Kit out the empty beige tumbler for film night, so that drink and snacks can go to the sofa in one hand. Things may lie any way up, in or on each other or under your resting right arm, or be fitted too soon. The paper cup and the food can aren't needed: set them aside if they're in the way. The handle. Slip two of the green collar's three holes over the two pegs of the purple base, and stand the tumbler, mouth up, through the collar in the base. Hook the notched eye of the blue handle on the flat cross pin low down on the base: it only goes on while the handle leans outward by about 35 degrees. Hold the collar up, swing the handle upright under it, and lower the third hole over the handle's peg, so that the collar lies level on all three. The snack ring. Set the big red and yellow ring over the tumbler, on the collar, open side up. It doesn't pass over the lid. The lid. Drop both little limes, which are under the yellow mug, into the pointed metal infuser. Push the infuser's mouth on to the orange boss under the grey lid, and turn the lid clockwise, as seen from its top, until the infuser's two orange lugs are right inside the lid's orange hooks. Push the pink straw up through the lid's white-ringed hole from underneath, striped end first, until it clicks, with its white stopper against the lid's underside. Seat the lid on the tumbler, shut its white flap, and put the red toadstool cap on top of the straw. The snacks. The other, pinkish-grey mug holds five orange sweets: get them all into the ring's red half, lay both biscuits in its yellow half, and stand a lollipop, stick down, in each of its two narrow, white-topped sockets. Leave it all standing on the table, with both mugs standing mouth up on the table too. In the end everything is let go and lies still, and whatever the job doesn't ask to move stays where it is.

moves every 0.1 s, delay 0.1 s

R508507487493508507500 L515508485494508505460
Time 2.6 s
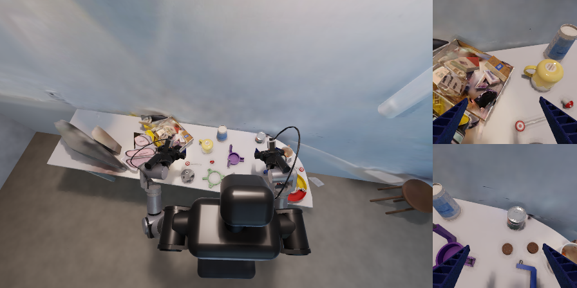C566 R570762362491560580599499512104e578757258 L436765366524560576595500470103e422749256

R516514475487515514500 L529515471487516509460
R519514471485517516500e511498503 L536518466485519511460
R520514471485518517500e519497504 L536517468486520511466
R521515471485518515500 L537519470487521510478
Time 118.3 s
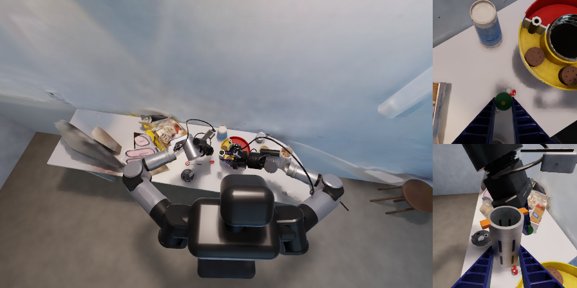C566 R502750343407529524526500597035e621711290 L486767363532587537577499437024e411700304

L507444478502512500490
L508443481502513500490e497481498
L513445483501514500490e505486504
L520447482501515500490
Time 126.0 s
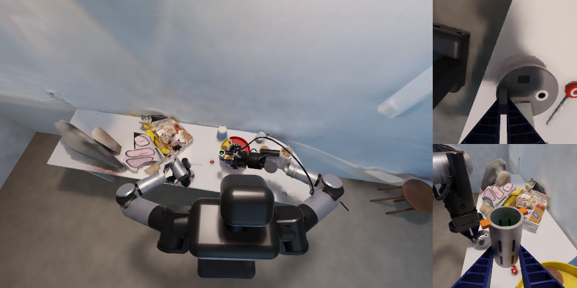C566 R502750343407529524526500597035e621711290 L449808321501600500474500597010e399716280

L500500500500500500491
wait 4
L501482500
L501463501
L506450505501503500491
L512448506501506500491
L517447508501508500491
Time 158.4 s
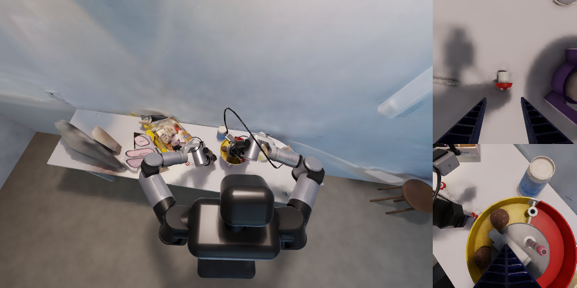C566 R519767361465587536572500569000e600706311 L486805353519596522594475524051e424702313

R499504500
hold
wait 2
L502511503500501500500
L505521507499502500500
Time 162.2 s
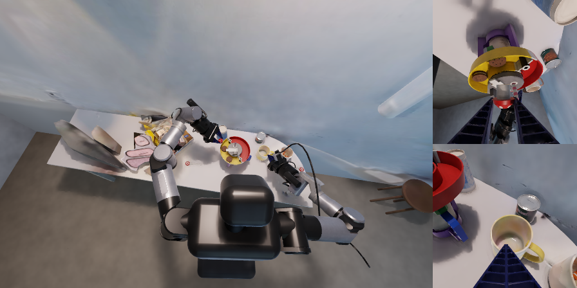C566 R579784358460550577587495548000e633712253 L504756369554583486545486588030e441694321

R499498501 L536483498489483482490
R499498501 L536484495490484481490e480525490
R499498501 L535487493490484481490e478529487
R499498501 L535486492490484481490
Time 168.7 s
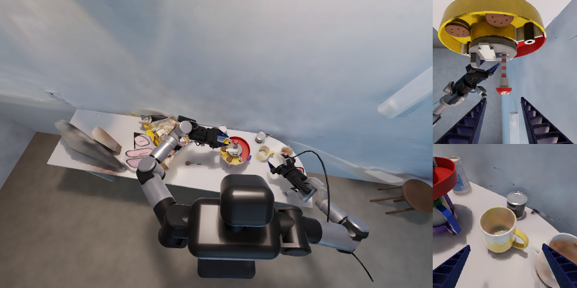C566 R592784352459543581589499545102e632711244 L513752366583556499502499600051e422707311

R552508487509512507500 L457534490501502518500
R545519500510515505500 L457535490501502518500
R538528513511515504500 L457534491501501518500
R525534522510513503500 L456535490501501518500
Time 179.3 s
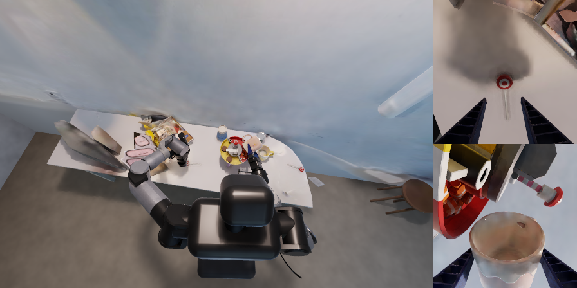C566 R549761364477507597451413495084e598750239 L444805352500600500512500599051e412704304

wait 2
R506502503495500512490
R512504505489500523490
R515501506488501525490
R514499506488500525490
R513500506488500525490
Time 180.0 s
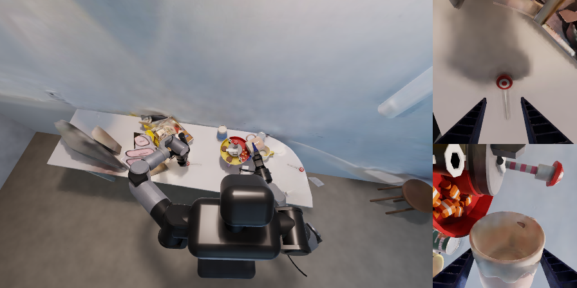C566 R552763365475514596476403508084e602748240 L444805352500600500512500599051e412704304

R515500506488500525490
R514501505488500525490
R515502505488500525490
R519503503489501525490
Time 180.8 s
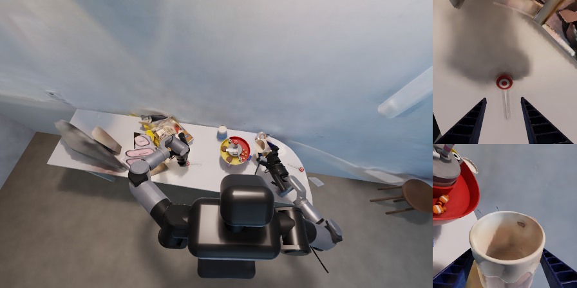C566 R570767366464525590553426542084e620734243 L444805352500600500512500599051e412704304

R559510500491514522490
R561515504493516521490
R559516508495517521490
R552524507498518522490
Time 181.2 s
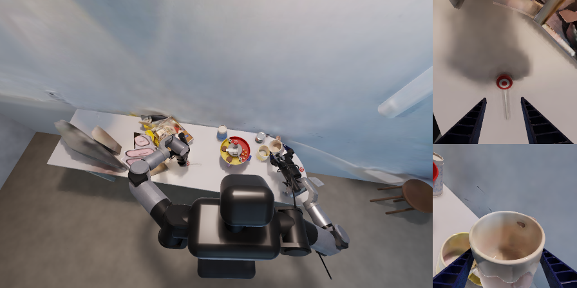C566 R593772367475526593582454535084e621731239 L444805352500600500512500599051e412704304

R546530505500518522490
R538539501501519524490
R534541499503519523490
R523544498502515517490
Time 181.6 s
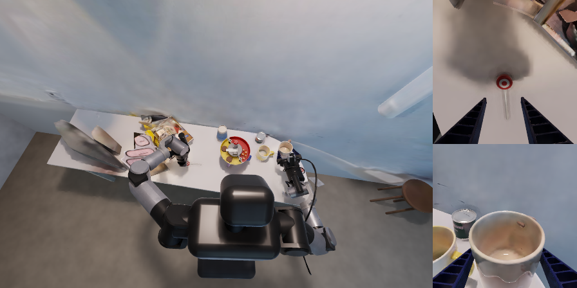C566 R608783368490521597597480515084e613739238 L444805352500600500512500599051e412704304

R517544499501510512490
R509532500501505506490
R503522500
R500509501
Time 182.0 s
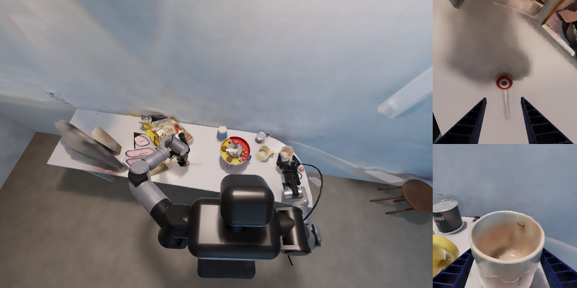C566 R615800367501518598600498499084e603747242 L444805352500600500512500599051e412704304

R500502501
hold
hold
L500513500500496500500
L500526501501492499500
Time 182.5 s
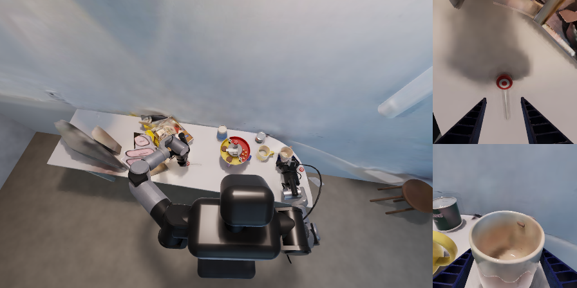C566 R615802367502518598600498499084e602748244 L445806353500600500511500599051e412705304

L499529499500495500500
L497526499
L499514500
L498505500
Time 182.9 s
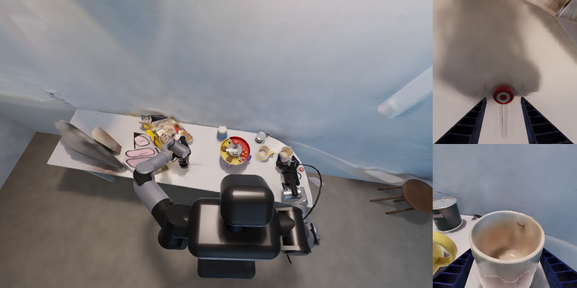C566 R615802367502518598600498499084e602748244 L445816352500600500505500600051e415710304

hold
hold
hold
hold
R500500500500500500519 L500499501500500500460
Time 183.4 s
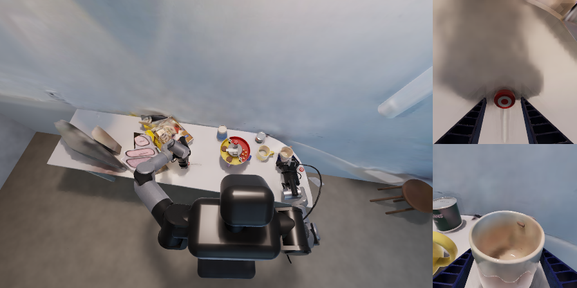C566 R615802367501518598600498499084e602748244 L444817352500600500505500600051e415711304

R500500500500500500519 L500499501500500500460
R500501500500500500516 L500499500500500500462
R500503499 L501500499500500499472
R500502499 L501500499500500499472
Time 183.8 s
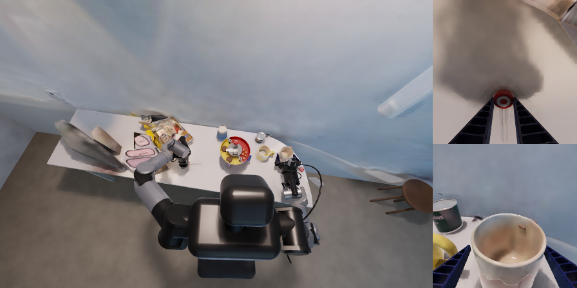C566 R615801368501517599600498499101e602748244 L444817353500600500505500600029e415711304

R500502498 L500500499500500500472
R500502498
R501503498
R501503498
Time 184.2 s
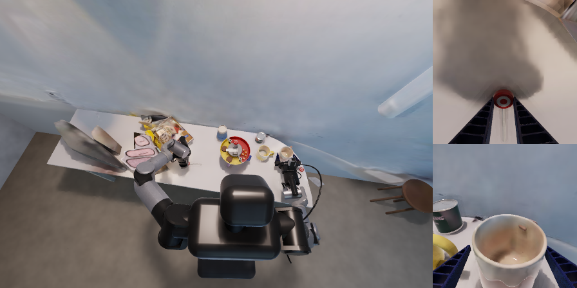C566 R615801368501517599600498499101e603748243 L445817353500600500505500600029e415711304

R500498480
R500493462
R508497462492493495500 L500480500
R515500472485486490500 L501459501
R518503483482483487500 L512449513508508501490
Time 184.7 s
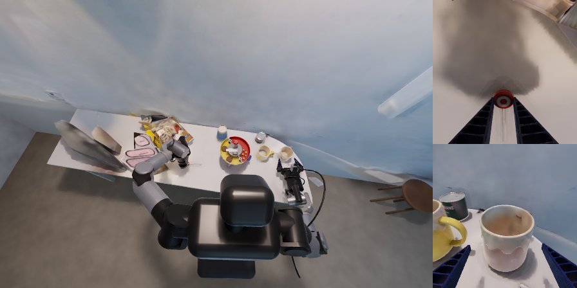C566 R616799357498521598600497503101e606743234 L444814352500600500505500600029e414709304

R516508487481482488500 L522450521515515502490
R518507490481482487500 L529451524518519503490
R520508489480482487500 L529451525519520503490
R519508488480482487500 L531451525519521503490e495488497
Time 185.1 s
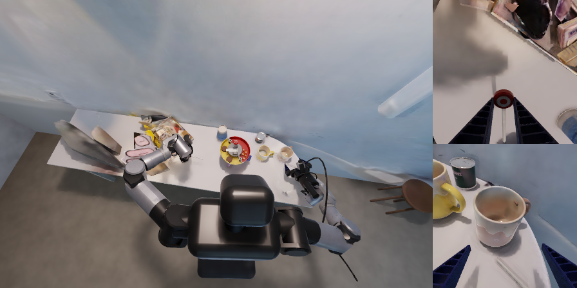C566 R623800352480547586594483531101e629719243 L450794360497598518522483596029e410698303

R522507489481482486500 L529451525519520504490e496492497
R522507489481482486500 L530453523519520504490
R524505490482482486500 L529454523520521504490
R525504491482482486500 L531458521521521504490
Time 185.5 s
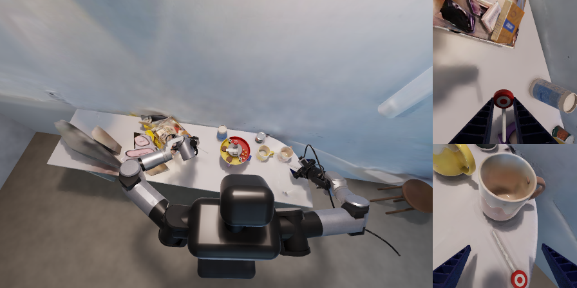C566 R631803347470575559576481563101e635698265 L462772372502588548553458574029e408693302

R525503492482482486500 L530462518520521504490
R524502494482482486500 L531467514520522504490
R523503495483483487500 L529470513521521504490
R524503495483483487500 L530476509520521504490e495510494
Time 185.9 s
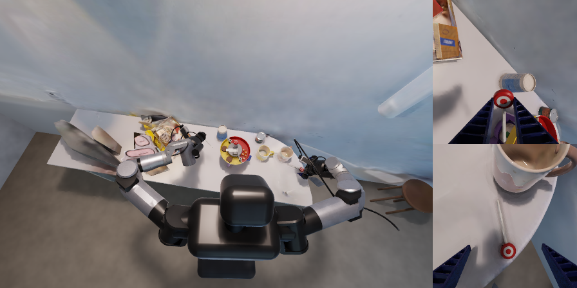C566 R639804343473591531555488582101e632694278 L473758379514572568572445543029e407690301

R524502494482483487500 L529479508519521505490e495512494
R516500498490491492500 L529481506519521504490
R507499502498499497500 L530483505519521504490
R504500499 L528489502519520504490
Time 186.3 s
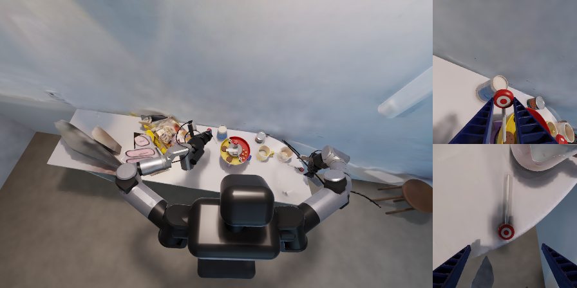C566 R645805341483598506535501594101e624700291 L486747384533550580582443501029e405694299

R502500499 L527492502520520504490
R502501500 L527496499520520504490
R502501500 L526498499519520505490
L526502497519520505490
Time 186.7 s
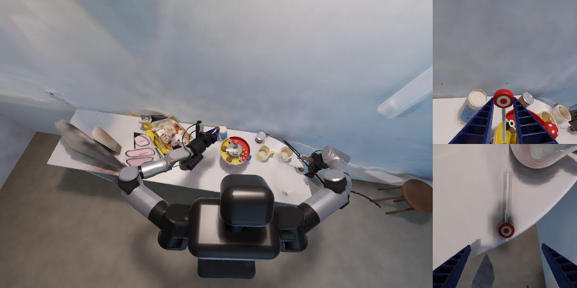C566 R646805341483598505536501593101e624700291 L500742384558526577578457455029e405703296

L525504496520520504490e509543491
L525508494519519504490
L523509495519519504490
L524508495520519504490
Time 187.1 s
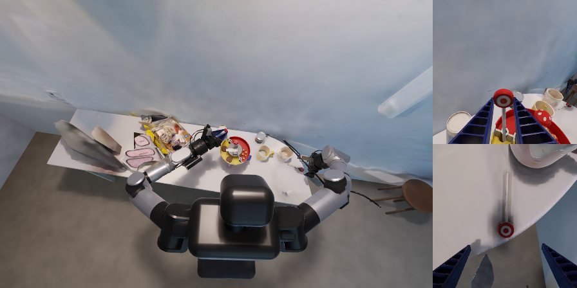C566 R646805341483598505536501593101e624700291 L513743381579510560561481423029e409719294

L522508496519518503490
L511504500510510501490
L500502504
L498500502
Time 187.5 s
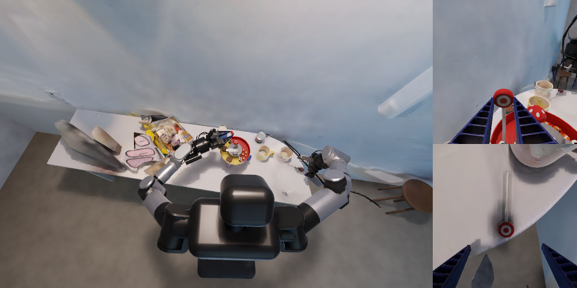C566 R646805341483598505536501593101e624700291 L520745378590502544544500410029e419732293

hold
hold
L498504500
L497507499
L498506500
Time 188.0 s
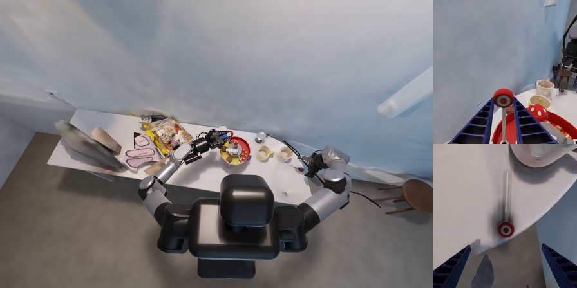C566 R647805341484598505536501593101e624700291 L520746379590502544544500410029e419732293

L499502501
hold
hold
hold
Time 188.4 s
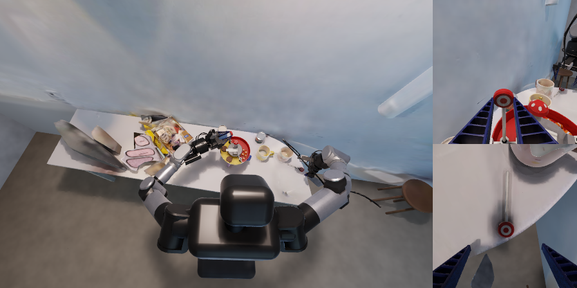C566 R647805341484598505536501593101e624700291 L519747379590503544544500410029e419733292

L500502500
L500505500
L500506500
L500506500
L500506500
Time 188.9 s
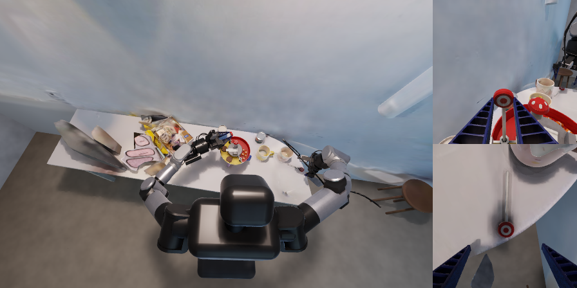C566 R647805341484598505536501593101e624700291 L519748379590502544544500410029e420734292

L499506500
L499506500
L499506500
L500506500
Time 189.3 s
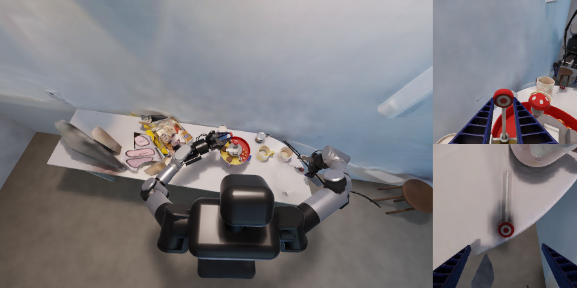C566 R647805341484598505536501593101e624700291 L519750379590502544544500410029e421735292

L500506501
L500506500
L499506500
L499506500
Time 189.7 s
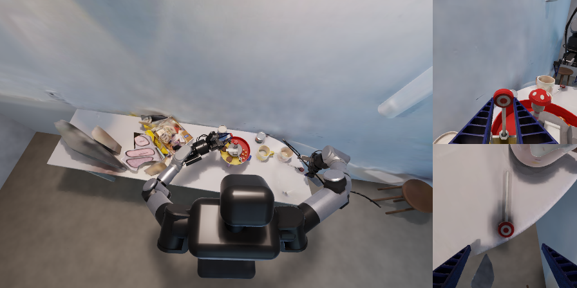C566 R647805341484598505536501593101e624700291 L519753379590502544544500410029e422736291

L499506500
L499506500
L500504500
hold
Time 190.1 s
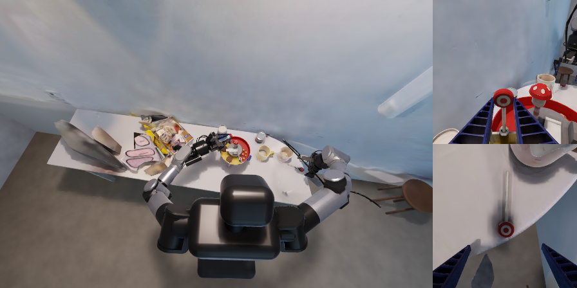C566 R647805341484598505536501593101e624700291 L519755379590502544544500410029e423737291

hold
hold
R499504500501501500460
R498509500501502500460
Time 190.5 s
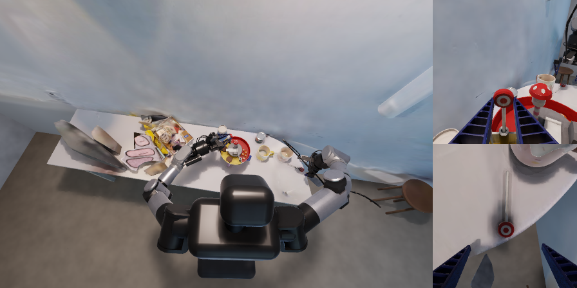C566 R647806341484598506536500593095e624700291 L519755379590502544544500410029e423737291

R497515500500502500464
R496519502500502500483
R496521502500501500493
R498521501
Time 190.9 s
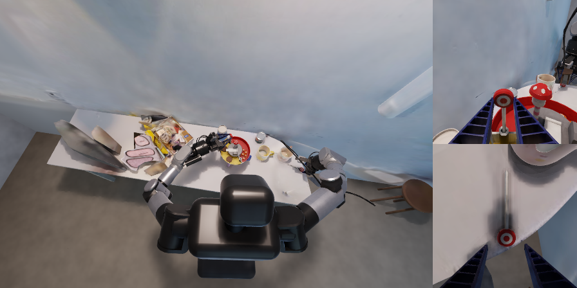C566 R645811341484598506538500593053e622704292 L519755379590502544544500410029e423737291

R499512500
R501503500
hold
hold
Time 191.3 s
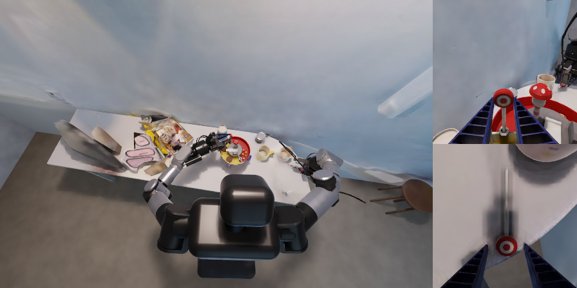C566 R645816341484599507538500592052e619710293 L519755379590502544544500410029e423737291

hold
hold
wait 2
R500500500500500500460 L500500500500500500519
R500500500500500500460 L500500500500500500519
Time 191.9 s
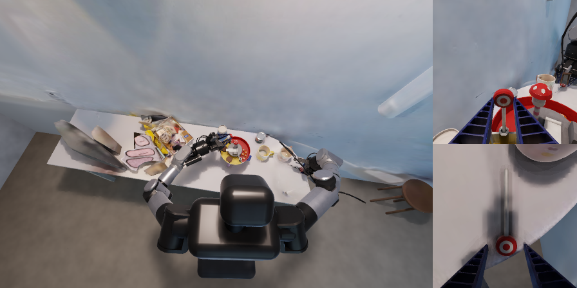C566 R645816341484598507538500592045e619710293 L519755379590502544544500410029e423737291

R500500500500500500461 L500500500500500500516
R500500500500500500472
R500500500500500500472 L483496491
R500500500500500500472 L465494483
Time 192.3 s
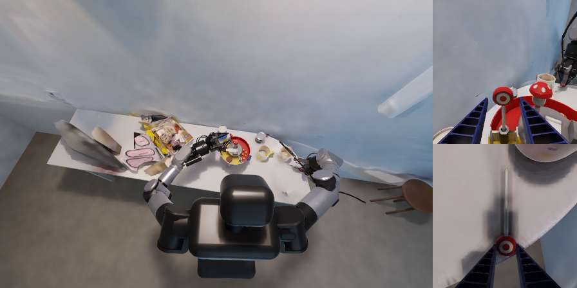C566 R645816341484598507538500592029e619710293 L519755379590503544544500410046e423737291

R499481500 L473497488
R498461500 L493498495
R479459504507491499490 L501497499
R456469505512483499490
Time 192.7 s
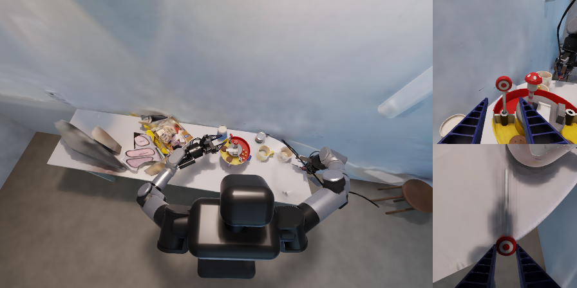C566 R645807342485599508538498593029e624699289 L510754374590503544544500410046e417736285

R439475503515478500490e518456469
R438476504515478500490
R439478503515479500490
R441477504515479500490
